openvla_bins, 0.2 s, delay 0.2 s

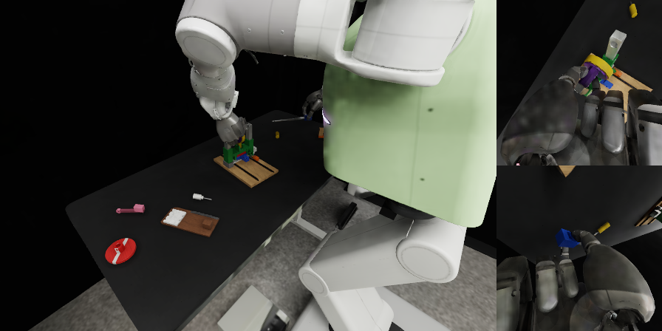R 309 -253 1205, -24 84 48, 8 51 -86, 20, tips -43 -82 195, -42 -110 196, -24 -79 96, -4 -83 91, 16 -88 80. L -60 -125 897, 18 -7 98, 48 87 -3, 18, tips -42 81 194, -42 107 195, -25 76 99, -5 79 94, 14 82 85. Camera 564, 0 -82 -57

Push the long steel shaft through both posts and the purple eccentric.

120 126 137 130 152 143 0 128 128 128 128 128 128 128 128 128 128 128 128 128 128 128 128 128 128 128 128 128 0 128 128 128 128 128 128 128 128 128 128 128 128 128 128 128
